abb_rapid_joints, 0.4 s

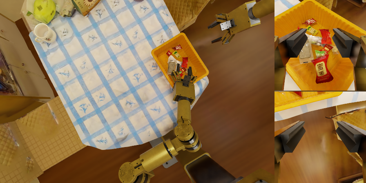R joints -5 48 26 -66 74 100 -42, 560 -361 171, 15 7 -99, 96 -23 13, 59. L joints 33 109 -18 -60 -14 62 -49, 493 -177 115, 53 -54 -65, -71 -70 1, 49. Camera 475 109 908, 4 -2 -100, -51 -86 0
T_ROB_R: MoveAbsJ [-5.5,48.0,26.2,-66.2,73.7,99.7,-41.6], vmax, fine, tool0;
T_ROB_R: g_MoveTo 59.2;
T_ROB_L: MoveAbsJ [33.1,109.4,-17.8,-60.4,-13.5,62.2,-49.2], vmax, fine, tool0;
T_ROB_L: g_MoveTo 48.7;

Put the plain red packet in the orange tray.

T_ROB_R: g_MoveTo 60.0;
T_ROB_L: MoveAbsJ [23.4,107.9,-22.1,-72.4,-28.1,82.1,-47.4], vmax, fine, tool0;
T_ROB_L: g_MoveTo 59.8;
